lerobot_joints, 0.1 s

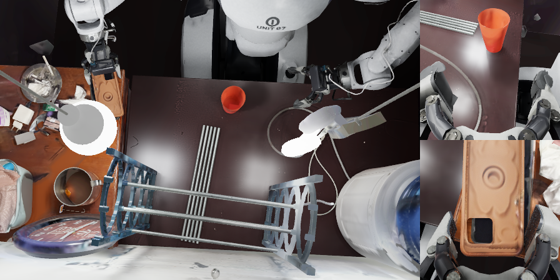R joints -126 -78 153 -120 -39 -57 56, 203 -496 27, 70 14 -70, 28 -96 9, 93. L joints 117 -26 -87 -132 56 -39 -2, 220 101 98, 17 -92 -36, -98 -18 0, 102. Camera 584 -132 1333, -15 -1 -99, -5 100 0
{"right_j1.pos": -126.2, "right_j2.pos": -77.9, "right_j3.pos": 153.4, "right_j4.pos": -120.4, "right_j5.pos": -39.1, "right_j6.pos": -56.9, "right_j7.pos": 56.4, "right_grip.pos": 77, "left_j1.pos": 117.4, "left_j2.pos": -26.3, "left_j3.pos": -87.3, "left_j4.pos": -132.0, "left_j5.pos": 56.4, "left_j6.pos": -39.5, "left_j7.pos": -2.0, "left_grip.pos": 85}

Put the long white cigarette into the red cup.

{"right_j1.pos": -130.6, "right_j2.pos": -75.2, "right_j3.pos": 156.5, "right_j4.pos": -122.5, "right_j5.pos": -32.6, "right_j6.pos": -54.3, "right_j7.pos": 57.8, "right_grip.pos": 75, "left_j1.pos": 117.4, "left_j2.pos": -26.3, "left_j3.pos": -87.3, "left_j4.pos": -132.0, "left_j5.pos": 56.4, "left_j6.pos": -39.5, "left_j7.pos": -2.0, "left_grip.pos": 86}
